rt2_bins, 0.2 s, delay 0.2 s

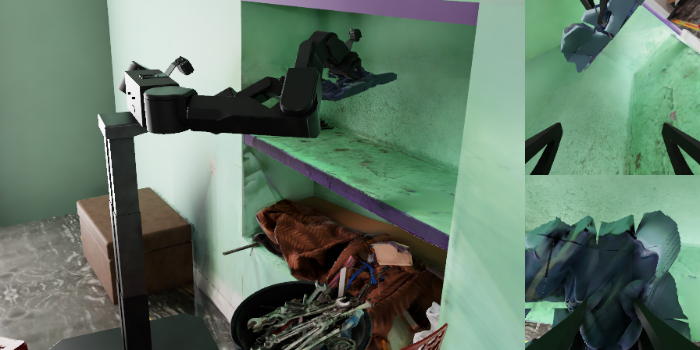R 574 -197 306, 72 18 -67, 24 -97 0, 42. L 572 26 209, 38 -92 6, -48 -25 -84, 99. Camera -327 -1708 626, 35 87 -34, 93 -37 0

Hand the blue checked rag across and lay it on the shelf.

0 127 129 131 125 127 129 255 128 127 128 127 127 126 2
